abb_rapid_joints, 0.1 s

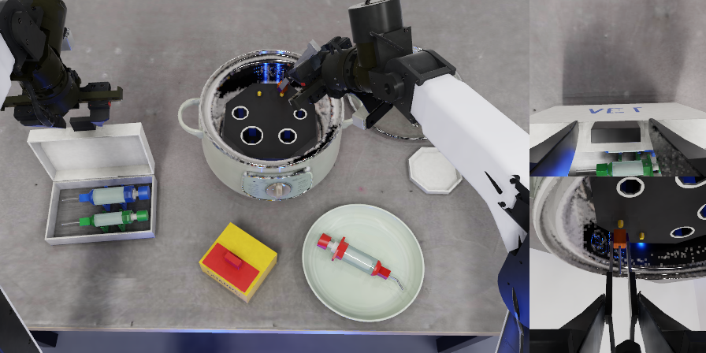R joints 24 113 98 -24 -18 165, 492 -25 186, 53 57 -63, -73 68 1, 24. L joints 1 109 103 -72 -1 -5, 403 313 147, 17 3 -99, 11 -99 -1, 54. Camera -1 5 754, 47 2 -88, 4 -100 0
T_ROB_R: MoveAbsJ [24.5,112.9,97.8,-23.6,-18.4,165.0], vmax, fine, tool0;
T_ROB_R: g_MoveTo 24.0;
T_ROB_L: MoveAbsJ [1.2,108.7,103.2,-72.3,-1.1,-5.2], vmax, fine, tool0;
T_ROB_L: g_MoveTo 54.5;

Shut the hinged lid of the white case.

T_ROB_R: g_MoveTo 21.9;
T_ROB_L: MoveAbsJ [1.2,108.5,103.1,-72.2,-1.1,-5.2], vmax, fine, tool0;
T_ROB_L: g_MoveTo 53.0;
